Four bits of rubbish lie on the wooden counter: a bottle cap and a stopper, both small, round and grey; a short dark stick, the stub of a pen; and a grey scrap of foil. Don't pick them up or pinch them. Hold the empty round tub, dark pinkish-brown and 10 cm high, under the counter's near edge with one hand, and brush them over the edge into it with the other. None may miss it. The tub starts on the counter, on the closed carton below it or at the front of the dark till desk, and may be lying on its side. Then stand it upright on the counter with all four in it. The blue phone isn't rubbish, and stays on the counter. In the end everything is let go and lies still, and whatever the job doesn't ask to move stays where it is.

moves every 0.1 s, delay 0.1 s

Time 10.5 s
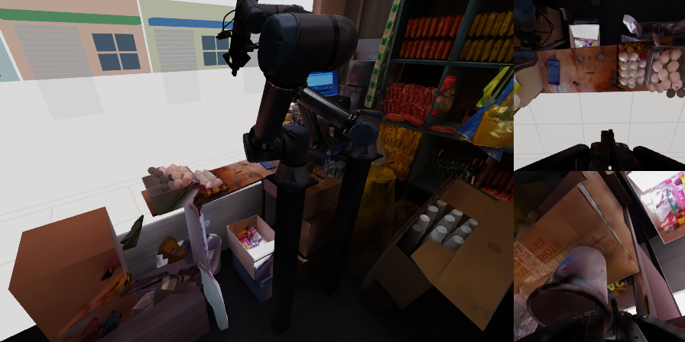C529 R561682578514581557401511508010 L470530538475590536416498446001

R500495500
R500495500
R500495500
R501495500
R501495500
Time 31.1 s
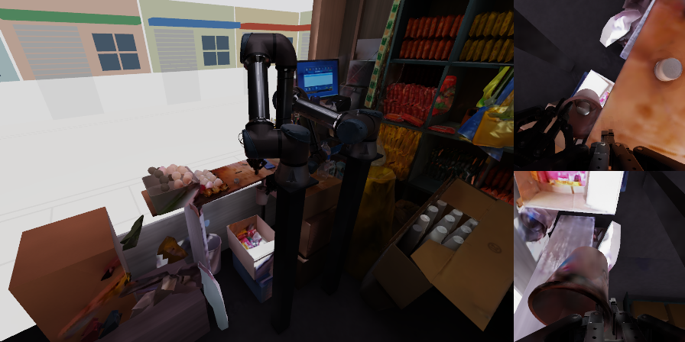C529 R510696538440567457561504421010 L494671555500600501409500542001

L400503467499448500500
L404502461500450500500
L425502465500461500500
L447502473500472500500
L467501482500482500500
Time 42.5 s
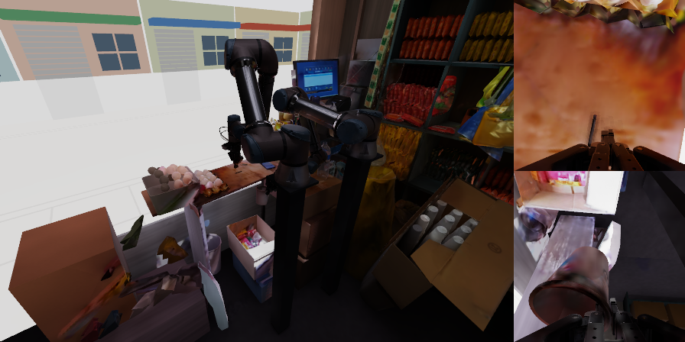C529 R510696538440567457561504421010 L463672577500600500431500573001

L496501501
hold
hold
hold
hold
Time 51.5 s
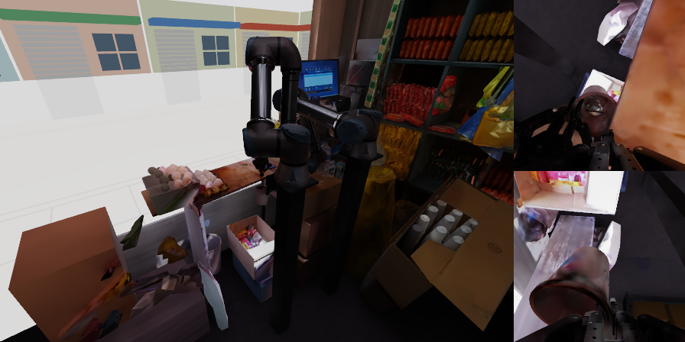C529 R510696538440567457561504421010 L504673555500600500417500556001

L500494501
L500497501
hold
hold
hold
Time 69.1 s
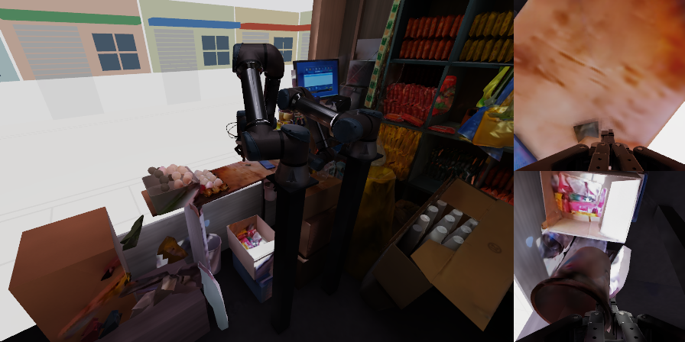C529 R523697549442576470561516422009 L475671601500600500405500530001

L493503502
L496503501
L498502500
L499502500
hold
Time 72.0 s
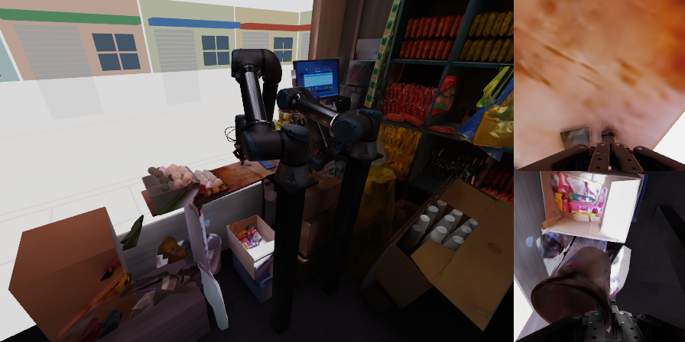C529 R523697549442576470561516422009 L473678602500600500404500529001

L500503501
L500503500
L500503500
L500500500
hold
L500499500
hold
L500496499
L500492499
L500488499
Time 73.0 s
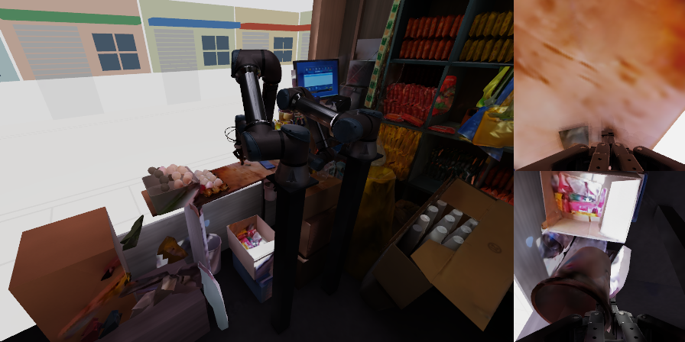C529 R523697549442576470561516422009 L472679602500600500404500529001

L500484500
L500486501
L500490501
L500493501
L500496500
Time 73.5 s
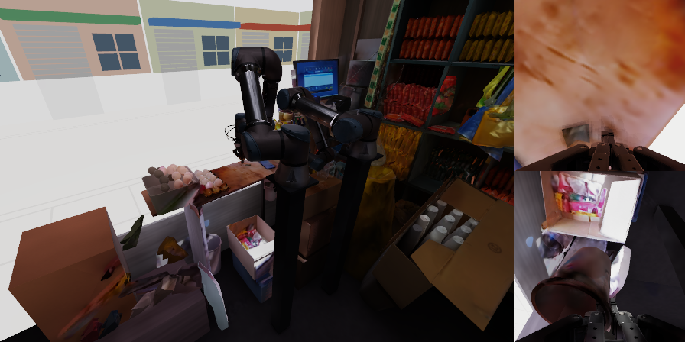C529 R523697549442576470561516422009 L472676602500600500404500529001

L500497500
L500497500
L500498501
L500498501
hold
hold
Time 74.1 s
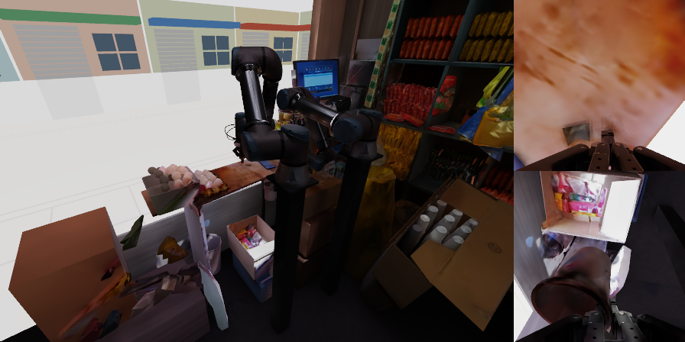C529 R523697549442576470561516422009 L472675602500600500404500529001

hold
hold
hold
hold
L500499499
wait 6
L500503500
L500507500
L501510500
L502512500
L504512499
L507511499
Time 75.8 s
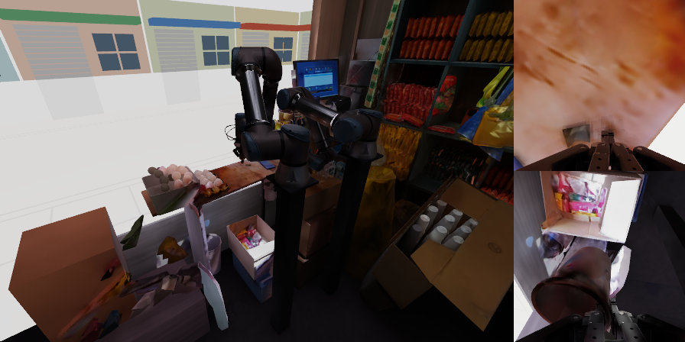C529 R523697549442576470561516422009 L472676602500600500404500529001

L509508498
L511507497
L512505496
L513504496500501500500
L514503496500504500500
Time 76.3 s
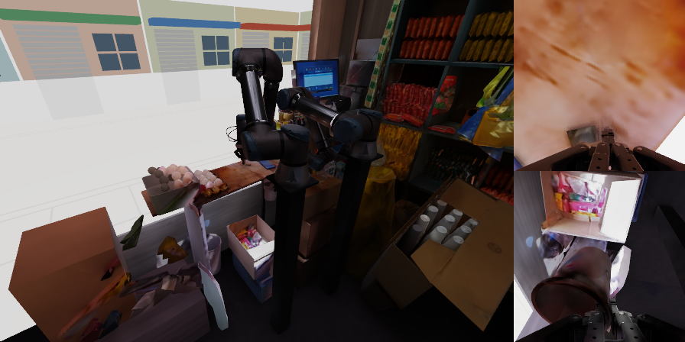C529 R523697549442576470561516422009 L475677601500600500404500529001

L514502496500507500500
L514501497500510500500
L514500498500512500500
L513500497500513500500
L513500497500513500500
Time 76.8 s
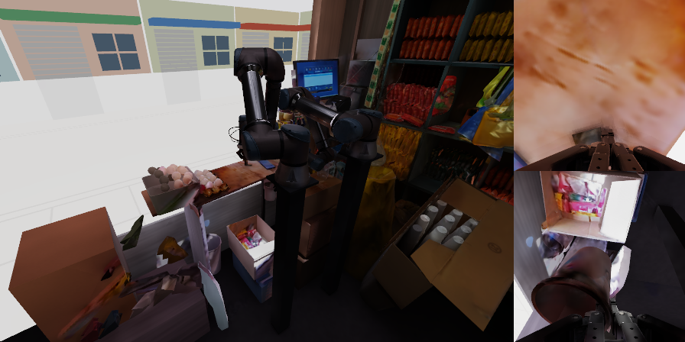C529 R523697549442576470561516422009 L479678600500600500407500536001

L513500497500514500500
L513500497500514500500
L513500496500514500500
L513500496500513500500
L513500495500513500500
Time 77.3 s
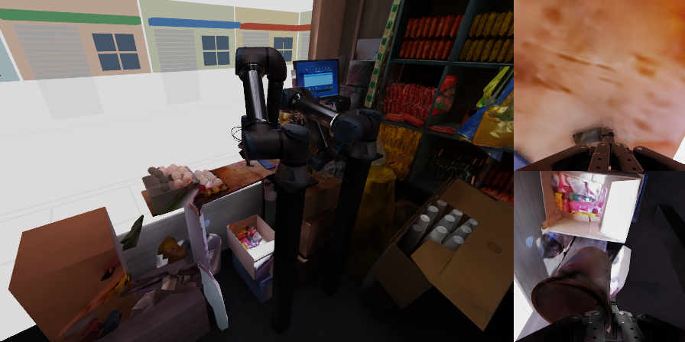C529 R523697549442576470561516422009 L482678599500600500413500549001

L512500495500512500500
L512500495500512500500
L512500494500511500500
L512500494500511500500
L512500494500510500500
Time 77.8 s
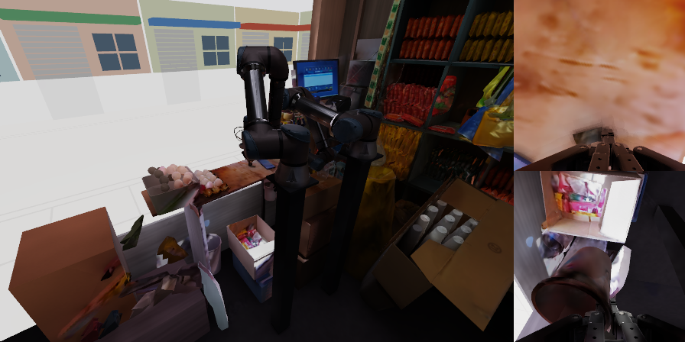C529 R523697549442576470561516422009 L486678597500600500420500559001

L511500493500510500500
L511500493500509500500
L511500493500509500500
L511500493501508500500
L508500495501506500500
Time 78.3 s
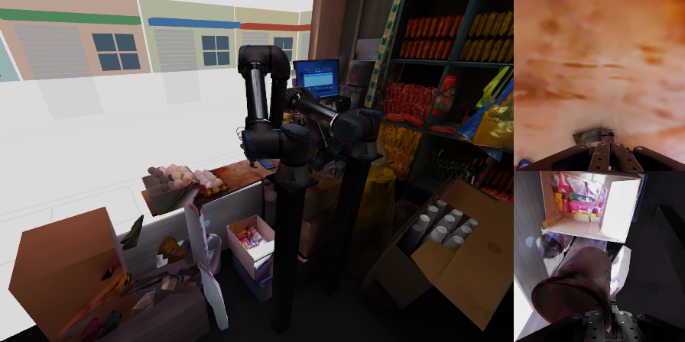C529 R523697549442576470561516422009 L489678595500600499426501567001

L508500495501505500500
L507500495500504500500
L507500495500504500500
L507500495500504500500
L506500496500503500500
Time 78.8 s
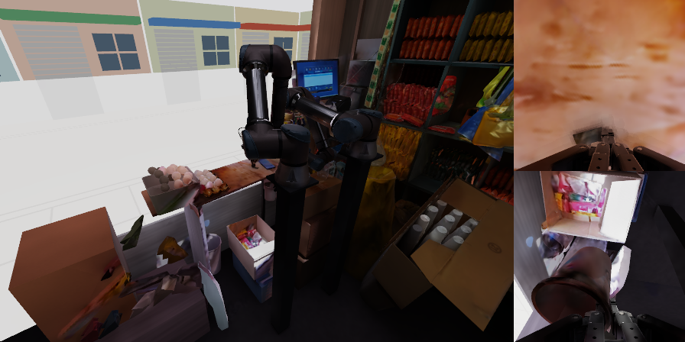C529 R523697549442576470561516422009 L491678593500600500430500571001

L506500496
L505500496500502500500
L505500497
L505500497500502500500
L505500497
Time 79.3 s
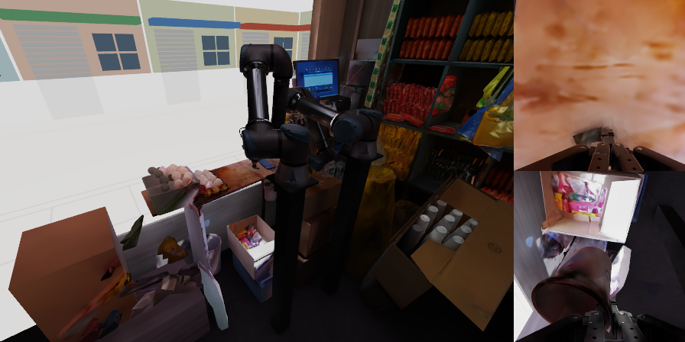C529 R523697549442576470561516422009 L493678591500600500431500573001

L504500497
L504500498500502500500
L504500498
L504500498
L504501498
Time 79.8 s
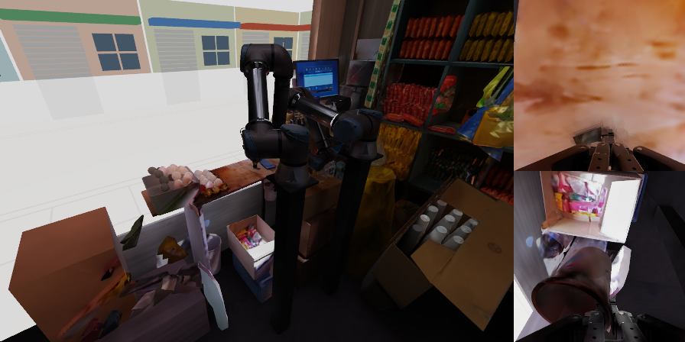C529 R523697549442576470561516422009 L494678590500600499432500574001

L503501498500502500500
L503501498
L503500498
L504500497
L503500498
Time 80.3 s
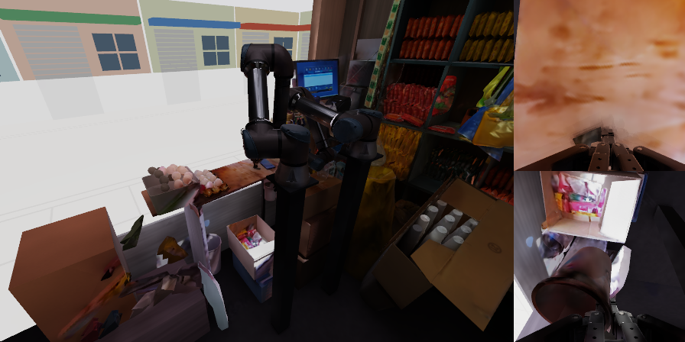C529 R523697549442576470561516422009 L495678589500600499433501575001

L503500499
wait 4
L500500503
L500500506
L502500502
L505500498500501500500
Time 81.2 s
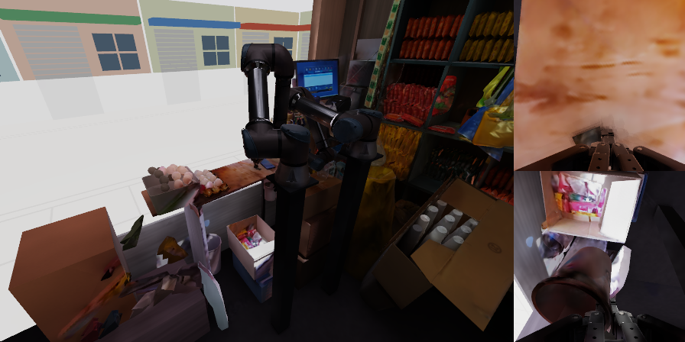C529 R523697549442576470561516422009 L495678589500600500434500575001

L507501493
L508501491500502500500
L508500490500503500500
L508500490
L508500490500503500500
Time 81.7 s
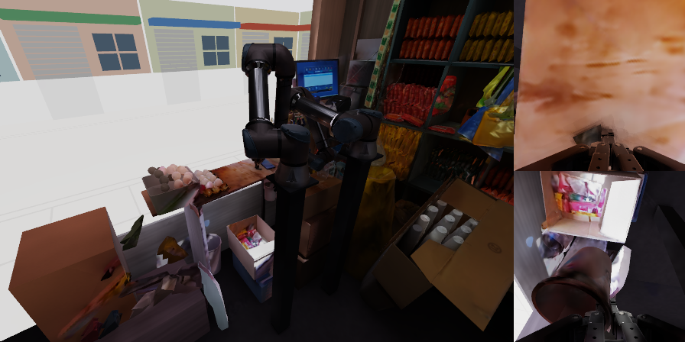C529 R523697549442576470561516422009 L497678588500600500435500576001

L508500489
L508500489
L508500489500502500500
L508500489
L508500489
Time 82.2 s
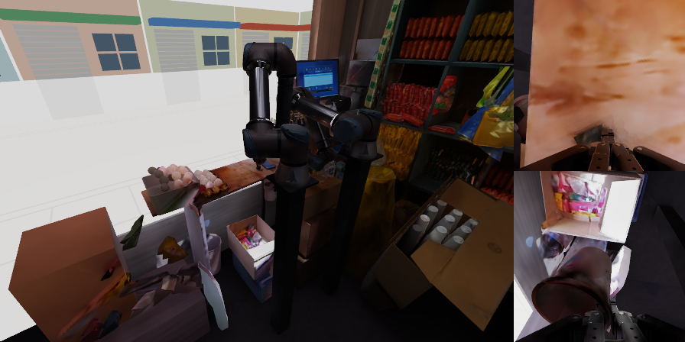C529 R523697549442576470561516422009 L500678585500600500437500577001

L508500489500502500500
L508500489
L508500489
L508500489
L508501489
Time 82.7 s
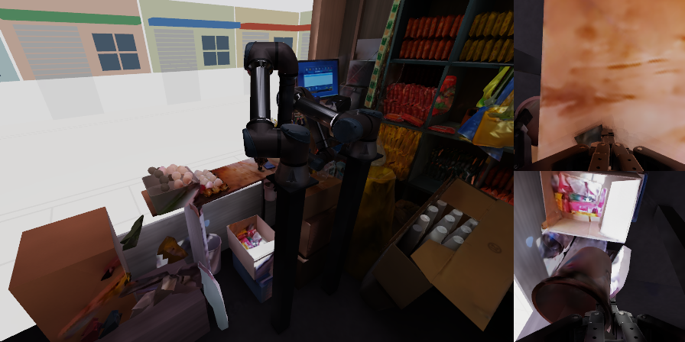C529 R523697549442576470561516422009 L502678582500600500438500578001

L508501489
L508501489
L508500489
L508500489
L508500489
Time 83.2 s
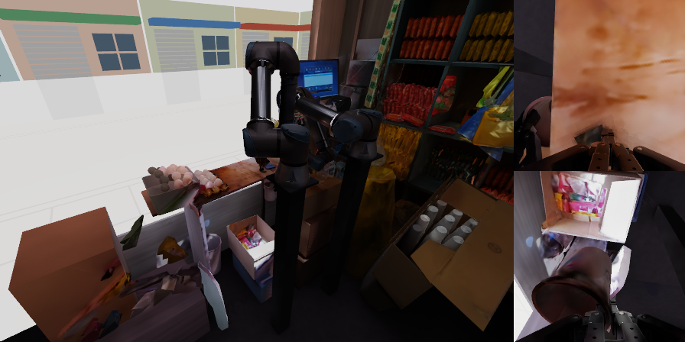C529 R523697549442576470561516422009 L505678579500600500438500579001

L508500489
L507500489
L507500489
L507500489
L508500489
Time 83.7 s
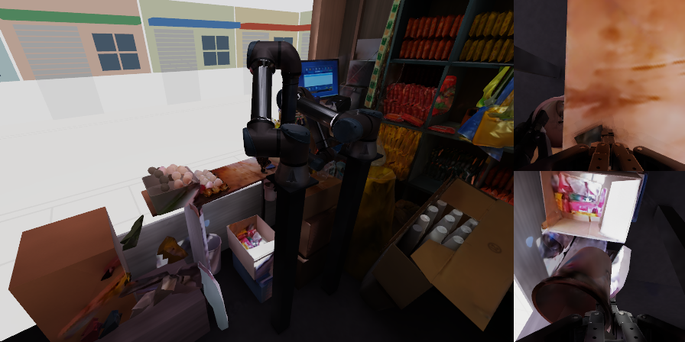C529 R523697549442576470561516422009 L507678575500600500438500579001

L508500489
L508500489
L508500489
L508500489
L508501489
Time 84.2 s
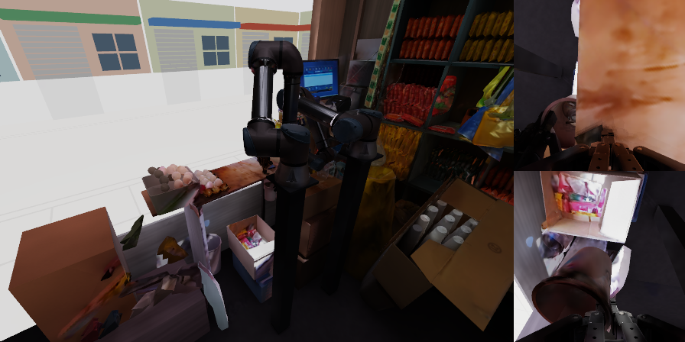C529 R523697549442576470561516422009 L509678572500600500438500579001

L508501489
L508501489
L508501489
L508501488
L508501488
